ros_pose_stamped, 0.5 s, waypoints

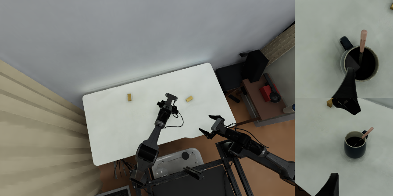R 190 -168 342, 67 47 -58, 56 -83 -3, 99. L 378 -7 249, 35 -35 -87, -67 -74 3, 59. Camera 134 215 1360, 29 -8 -95, -28 -96 0
right_pose: {position: {x: 0.1896, y: -0.1677, z: 0.3417}, orientation: {x: -0.852, y: -0.254, z: -0.435, w: 0.145}}
right_gripper: {position: 0.0994}
left_pose: {position: {x: 0.3782, y: -0.0072, z: 0.2487}, orientation: {x: 0.903, y: -0.344, z: 0.236, w: 0.104}}
left_gripper: {position: 0.0593}

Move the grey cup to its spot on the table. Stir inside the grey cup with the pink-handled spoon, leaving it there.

finished: true
